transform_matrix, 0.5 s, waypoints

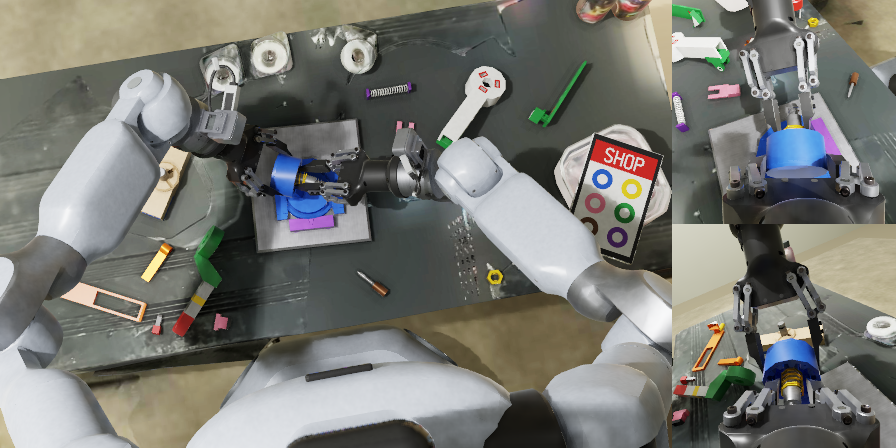R 424 5 120, 24 85 -48, 88 -40 -26, 31. L 434 29 122, -24 -52 -82, -91 41 1, 64. Camera 118 1 1500, 16 -3 -99, -18 -98 0
right matrix: 0.412 0.879 0.238 0.424 0.355 -0.396 0.847 0.005 0.839 -0.265 -0.476 0.120; gripper: 0.031
left matrix: -0.335 -0.911 -0.240 0.434 -0.751 0.412 -0.516 0.029 0.569 0.007 -0.822 0.122; gripper: 0.064

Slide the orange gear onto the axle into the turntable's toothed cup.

right matrix: 0.393 0.890 0.230 0.408 0.380 -0.385 0.841 -0.049 0.837 -0.244 -0.489 0.148; gripper: 0.045
left gripper: 0.022
